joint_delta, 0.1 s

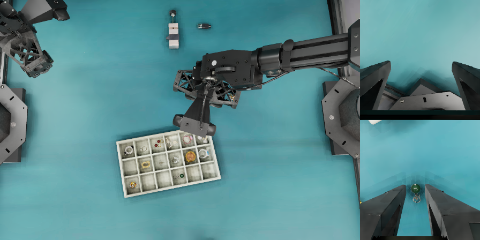R joints -10 21 18 0 52 -80, 59 -76 16, -1 -2 -100, 32 95 -3, 18. L joints 43 -22 49 0 64 7, 139 314 109, -1 1 -100, -81 -59 0, 63. Camera -152 -8 794, 20 0 -98, -2 -100 0

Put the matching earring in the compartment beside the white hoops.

R502504501499494501499 L500500500500500500501
